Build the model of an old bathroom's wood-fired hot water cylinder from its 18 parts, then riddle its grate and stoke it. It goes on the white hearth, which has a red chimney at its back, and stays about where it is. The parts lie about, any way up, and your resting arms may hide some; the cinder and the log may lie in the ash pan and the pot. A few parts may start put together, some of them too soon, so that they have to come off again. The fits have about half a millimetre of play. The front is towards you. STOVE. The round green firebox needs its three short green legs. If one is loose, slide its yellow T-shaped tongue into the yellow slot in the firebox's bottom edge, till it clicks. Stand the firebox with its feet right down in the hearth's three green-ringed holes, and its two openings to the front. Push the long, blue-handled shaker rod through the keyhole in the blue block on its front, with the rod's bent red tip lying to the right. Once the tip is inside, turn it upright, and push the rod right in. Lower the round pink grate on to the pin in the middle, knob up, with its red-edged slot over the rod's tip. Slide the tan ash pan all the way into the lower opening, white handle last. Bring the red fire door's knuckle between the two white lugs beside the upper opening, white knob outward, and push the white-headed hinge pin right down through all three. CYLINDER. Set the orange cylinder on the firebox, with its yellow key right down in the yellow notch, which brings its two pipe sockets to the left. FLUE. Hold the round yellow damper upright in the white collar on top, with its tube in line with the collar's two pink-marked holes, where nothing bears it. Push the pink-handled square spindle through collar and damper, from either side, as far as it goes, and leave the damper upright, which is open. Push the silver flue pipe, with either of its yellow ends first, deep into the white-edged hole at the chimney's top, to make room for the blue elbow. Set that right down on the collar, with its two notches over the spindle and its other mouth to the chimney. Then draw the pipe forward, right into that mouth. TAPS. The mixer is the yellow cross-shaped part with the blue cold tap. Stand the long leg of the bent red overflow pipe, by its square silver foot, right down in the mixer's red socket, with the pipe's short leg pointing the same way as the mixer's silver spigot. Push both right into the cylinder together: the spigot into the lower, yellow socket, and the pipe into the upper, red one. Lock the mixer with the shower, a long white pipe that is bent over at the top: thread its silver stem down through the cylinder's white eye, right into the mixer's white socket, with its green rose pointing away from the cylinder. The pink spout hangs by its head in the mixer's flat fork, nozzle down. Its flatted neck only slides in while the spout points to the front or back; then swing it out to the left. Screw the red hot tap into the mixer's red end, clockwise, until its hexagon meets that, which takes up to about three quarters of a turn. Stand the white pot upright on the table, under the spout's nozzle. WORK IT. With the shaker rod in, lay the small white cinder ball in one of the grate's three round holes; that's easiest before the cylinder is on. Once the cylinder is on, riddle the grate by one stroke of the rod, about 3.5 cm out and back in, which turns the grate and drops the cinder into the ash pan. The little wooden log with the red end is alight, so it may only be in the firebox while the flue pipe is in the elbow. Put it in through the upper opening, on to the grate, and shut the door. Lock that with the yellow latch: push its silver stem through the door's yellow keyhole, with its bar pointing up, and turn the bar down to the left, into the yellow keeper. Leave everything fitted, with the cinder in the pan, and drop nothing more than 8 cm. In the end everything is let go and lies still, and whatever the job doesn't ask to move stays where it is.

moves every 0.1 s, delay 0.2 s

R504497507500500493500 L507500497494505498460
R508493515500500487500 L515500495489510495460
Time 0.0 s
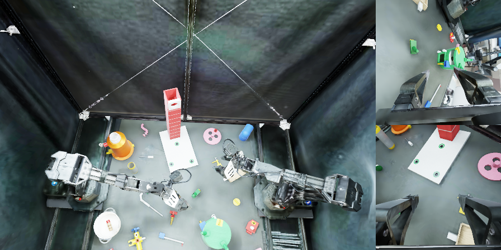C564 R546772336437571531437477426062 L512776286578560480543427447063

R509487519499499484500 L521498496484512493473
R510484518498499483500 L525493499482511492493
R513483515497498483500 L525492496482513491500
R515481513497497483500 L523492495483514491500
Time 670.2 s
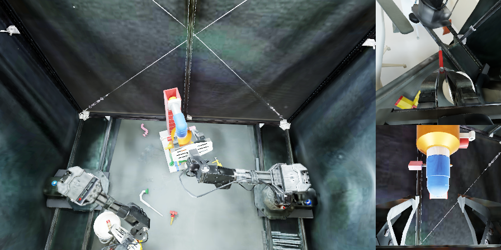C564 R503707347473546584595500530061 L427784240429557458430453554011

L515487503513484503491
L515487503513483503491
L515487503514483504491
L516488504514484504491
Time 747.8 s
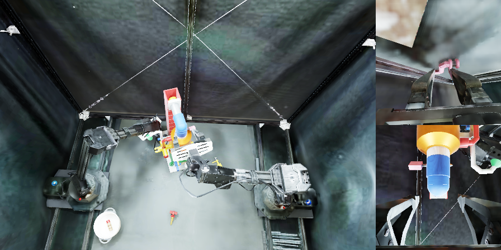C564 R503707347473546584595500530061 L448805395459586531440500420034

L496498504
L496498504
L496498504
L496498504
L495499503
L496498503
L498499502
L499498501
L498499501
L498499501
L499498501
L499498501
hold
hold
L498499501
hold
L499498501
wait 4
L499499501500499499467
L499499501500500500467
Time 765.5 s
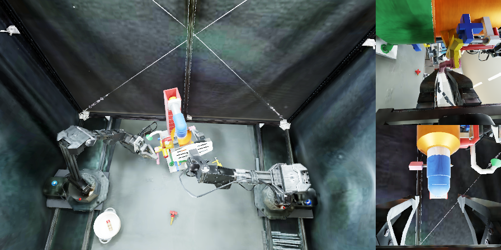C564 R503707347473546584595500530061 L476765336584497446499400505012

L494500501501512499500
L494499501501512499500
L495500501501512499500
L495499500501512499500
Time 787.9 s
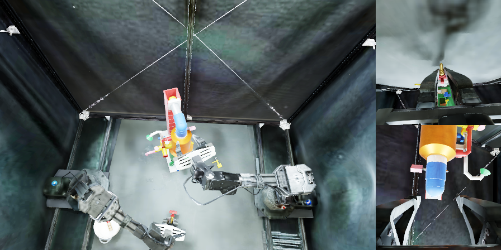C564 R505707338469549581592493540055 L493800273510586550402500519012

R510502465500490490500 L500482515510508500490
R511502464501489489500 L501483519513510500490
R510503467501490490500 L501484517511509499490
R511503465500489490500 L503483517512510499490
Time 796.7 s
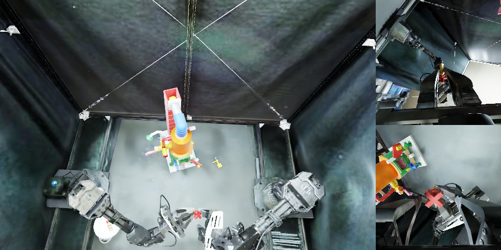C564 R520745271462577551516451586052 L518748278584477549449436557012

R497500505
R498496502499501502500
R498496503
R498497503
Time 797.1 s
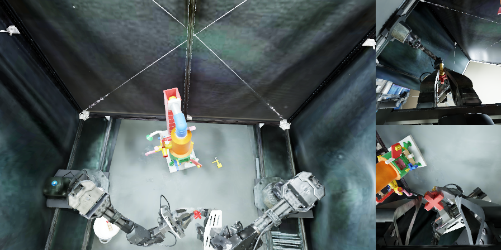C564 R519746272462577551516451586052 L518748278584477549449436557012

R498497503
R498497504
R498497504
R498496504
R499497504
R498497504
R498497504
R498497504
R499497503
R499497503
R499497503
R498496503
R499497503
R499497503
R499496503
R499497503
R499497504
R499497503
R499498502
R499498501
hold
R499498501
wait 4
R500497500
hold
hold
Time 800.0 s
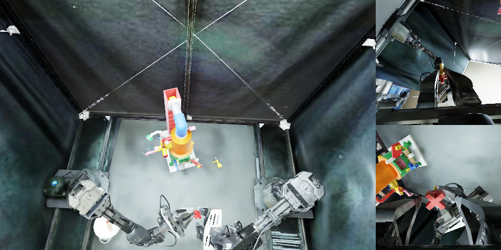C564 R519745272461577551517452586052 L518748278584477549449436557012

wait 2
R499501502
R499503503
R498504503
R498505503501500499500
R500503501501500499495
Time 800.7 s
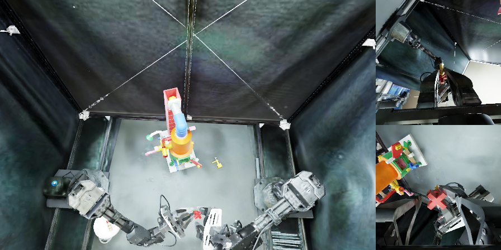C564 R518745273461577551518452586052 L518748278584477549449436557012

R501501500501500499495
R500501498500500500494
R500501498500499500494
R500501498500499500494
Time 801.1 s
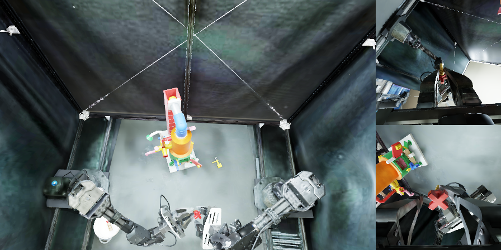C564 R518745274461577551519452586047 L518748278584477549449436557012

R500501498500499500494
R500501498500499500494
R501501499501499499494
R501501499501500499494
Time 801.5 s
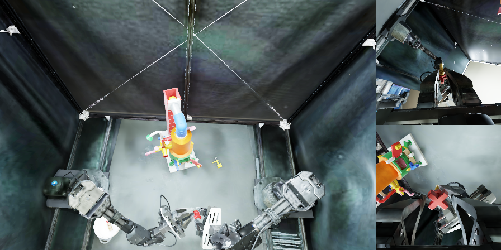C564 R518745274461577551519453586039 L518748278584477549449436557012

R501502498500500499494
R500502498500499500494
R500501498500499500494
R500501498500499500494
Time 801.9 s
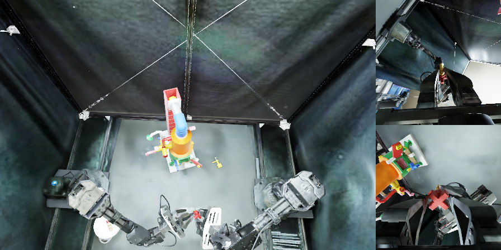C564 R518745274461577551519452586030 L518748278584477549449436557012

R501501499500499499494
R501501498500499499495
R501501499500500500495
R501502499501500499507
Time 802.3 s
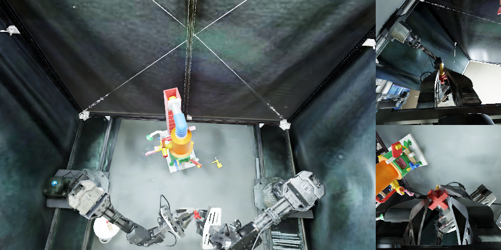C564 R518745274461577551519453586027 L518748278584477549449436557012

R501501498
R501502498
R501501498
R501501498
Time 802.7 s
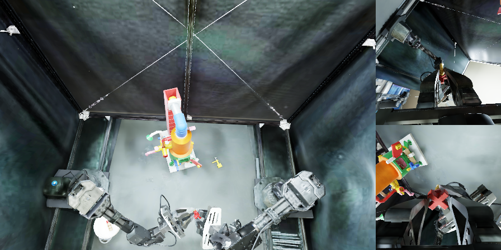C564 R518745274461577551519452586027 L518748278584477549449436557012

R501502498
R501502498
R501502498
R501501498
R501502498
R500502498
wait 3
R500501498
R500501498
R500501498
hold
R500501498 L500500500500500500516
R500501498 L500500500500499500516
L500499500500500500512
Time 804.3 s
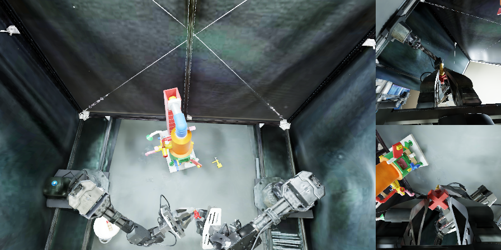C564 R518746274462577552519452586027 L518748278584477549449436557013

R500500498
hold
R500499498
R499499498
R499500498 L492502495
L486505491
L486506490
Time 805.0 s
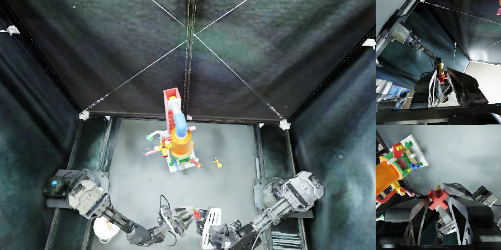C564 R518746274462577552519452585027 L518748279584477550449436557026

L486504489
L487503492
L487502493
L489501493
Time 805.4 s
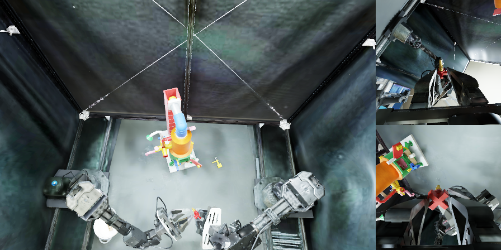C564 R518746274462577552519452585027 L514749276584477549449436557026

L490502493
L491502495
L491502494
L493502495
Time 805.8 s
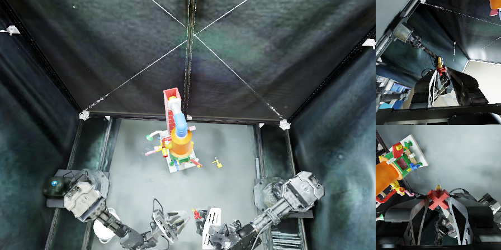C564 R518746274462577552519452586027 L511749274584477550449436557026

L496503496
L499503498
L500503499
L500503499
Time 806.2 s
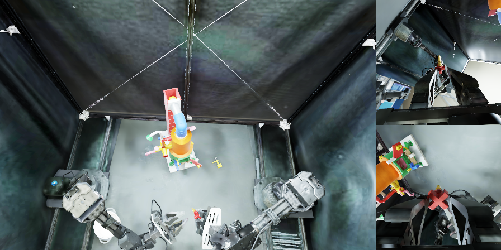C564 R518746274462577552518452586027 L509750273584477549449436557026

L500503499
L500503499
L499503498
L500503499
L500503499
L500503499
L500503499
L499503498
L500502499
L500502499
L499503498
L500503499
L500503499
L500502499
L500503499
L500502499
L499502499
L500503499
L485507502496497497500
L471511505492495494500
L467513504492495493500
L465514505491494492500
L462514508489492492500
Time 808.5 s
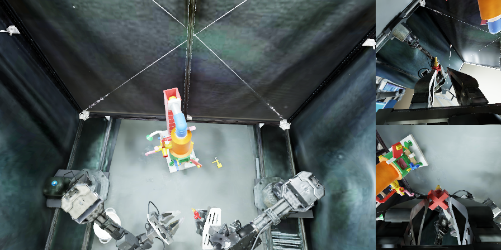C564 R518746274462577552518452586027 L503751274581476554443444560026

L469512507492493494500
L468511508491492493500
L465511511489491491500
R492502512508499498500 L468509511489492491500
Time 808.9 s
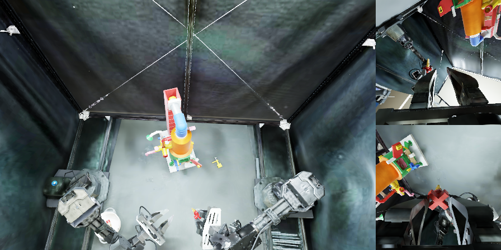C564 R518746274462577552518452586027 L492754277573477564433459562026

R484504523515498496500 L475507509492494493500
R480507530520499494500 L479504509493494494500
R478509534522500493500 L480502509492495494500
R478509534522500493500 L475502511489493492500
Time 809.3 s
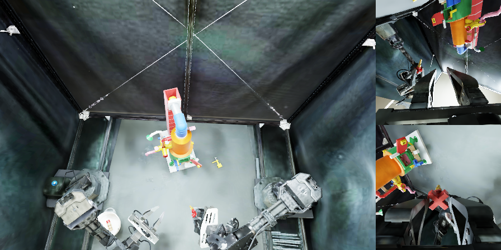C564 R515747277463572558514442580026 L482756280565479573424476560026

R478510534522499493500 L471502514487491489500
R479509534522499494500 L469502515486490488500
R479509534522499494500 L471501517485490488500
R480509534522499493500 L473500518485490488500
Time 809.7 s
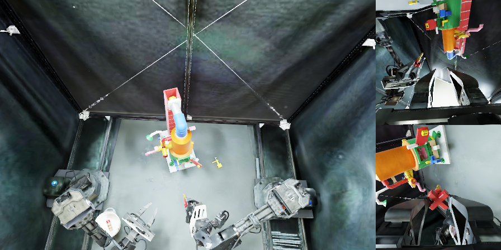C564 R508752288468558575506422563026 L474757284556484581417494556026

R480508534523499493500 L475499520485489488500
R480507535523499494500 L478499520485489488500
R481506534523499494500 L480498520484489488500
R486504529519499494500 L483498521484489488500
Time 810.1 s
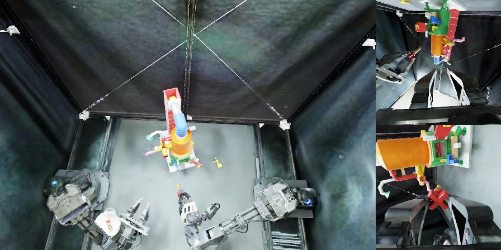C564 R501756297470542586498410543026 L466757290545492589412514546026

R490502525515500495500 L484498522484489488500
R494502522513500495500 L486497522484489488500
R495503521513500495500 L488496522484489488500
R492504526516499494500 L490496522485489488500
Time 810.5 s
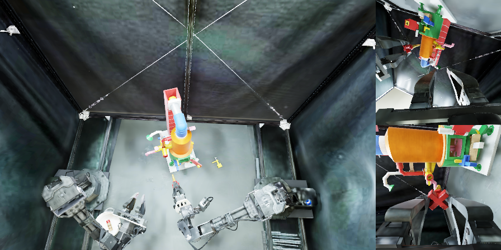C564 R495758307471523593490403521026 L460756296533507594412538528026

R490503532520499493500 L491497522485489487500
R490502536518499493500 L494497517487491489500
R490501537515500494500 L497497513489493491500
R494496524509500497500 L499498510491494492500
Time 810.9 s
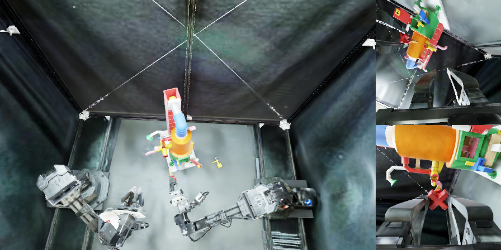C564 R491760315470508595484401503026 L457754303523522595416554508026

R499494511504500500500 L500497510491494492500
R501495504 L501496513488492490500
R501496501 L501494515485490488500
R502496502 L502494517483489486500
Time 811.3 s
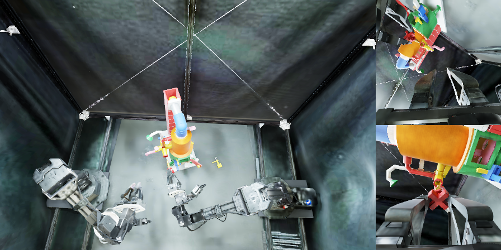C564 R489760323470500595481402494026 L456753306519531593421561496026

R502496502 L503493517483489485500
R502496502 L505493516483489485500
R502496501 L506493516483489486500
R502496502 L507493516483489486500
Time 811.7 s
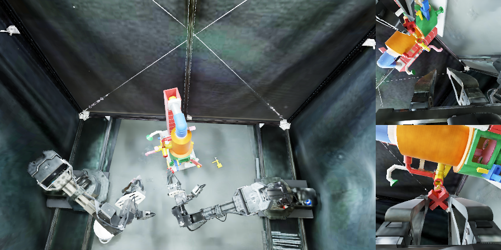C564 R489760323470500595481402494026 L456750312514546587432569474026

R502496502 L508493515483489485500
R502497501 L510494514484489485500
R502496501 L511494513484489485500
R502497501 L512495513483489486500
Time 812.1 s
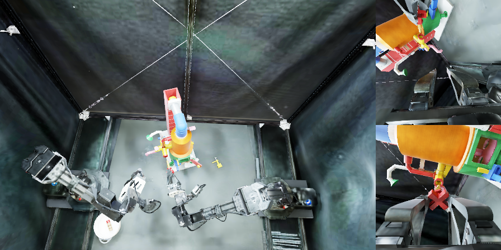C564 R489760323470500595481402494026 L457748317512560579445571455026

R502496502 L512494513483489485500
R502497502 L513495511483489485500
R502497501 L514496511483489485500
R502497500 L515496510483489485500
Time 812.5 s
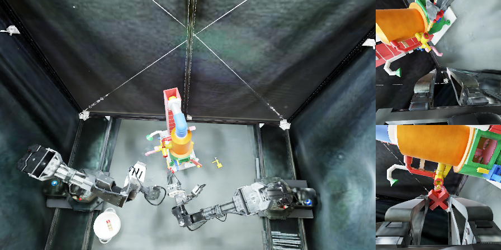C564 R489760323470500595480402493026 L460746322514574566465566433026

R501497501 L516496509483489485500
R501497501 L516498508484489485500
R501497501 L515498506485490486500
R500498500 L512498505489492489500
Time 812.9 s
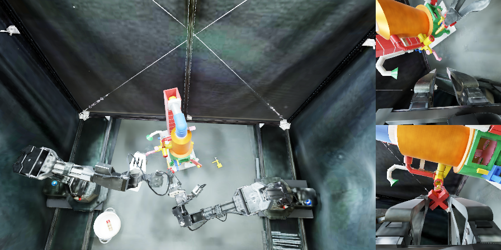C564 R490760323470499595480402493026 L464745325519584552483555418026

R500498500 L512499504490493490500
L513499503489493490500
L513499504488492490500
L510500503493495493500
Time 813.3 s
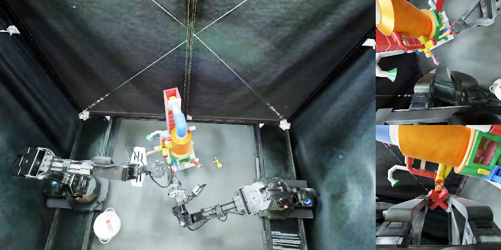C564 R490759323470499595481402493026 L467745326524588541496544410026

L507501502497497497500
L506500500
L505501500
L505501500
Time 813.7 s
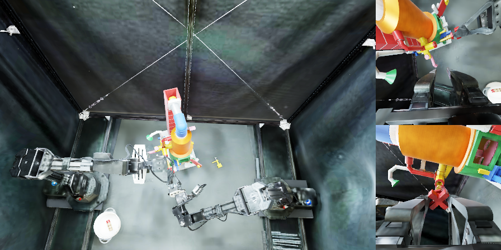C564 R490759323470499595481402493026 L468745327527589536503537407026

L505500501
L505500501
L505501500
L505500501
L506500501
L506500501
L506500501
L505500500
L505500501
L505501501
L504501501
L505501501
L504501501
L504501501
L505501501
L504501501
R497501503500502499500 L504501501
R495502506500503499500 L504500501
R495504507500503498500 L505501501
R496507508501503497500 L504501501
R496507507501502497500 L504500501
R496507507 L504500501
